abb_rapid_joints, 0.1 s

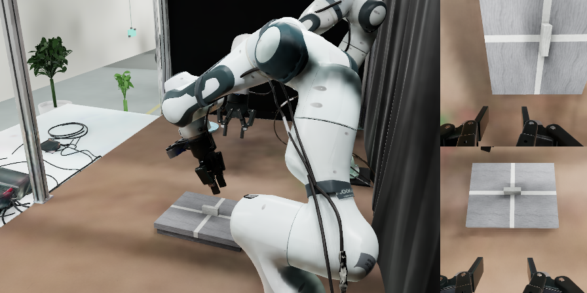R joints 16 -27 25 -152 38 136 -71, 304 -206 252, 3 36 -93, 100 -9 0, 59. L joints 73 -28 -119 -110 -38 101 -23, 277 76 186, -38 4 -92, -11 -99 0, 45. Camera -39 1166 758, 26 -90 -36, -96 -27 0
T_ROB_R: MoveAbsJ [16.4,-27.2,25.3,-152.4,38.2,136.4,-71.4], vmax, fine, tool0;
T_ROB_R: g_MoveTo 59.4;
T_ROB_L: MoveAbsJ [73.0,-28.4,-119.2,-109.9,-38.2,101.3,-22.9], vmax, fine, tool0;
T_ROB_L: g_MoveTo 45.2;

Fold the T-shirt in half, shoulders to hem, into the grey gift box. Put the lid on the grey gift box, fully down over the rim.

Stop;
